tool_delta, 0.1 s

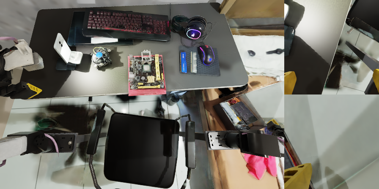R 834 683 36, 35 37 86, 92 -30 -25, 59. L -364 360 166, 22 97 8, 39 -1 -92, 94. Camera 547, 1 96 29, 100 -1 0

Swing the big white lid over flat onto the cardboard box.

R508503499500502497499 L500500500500500500501
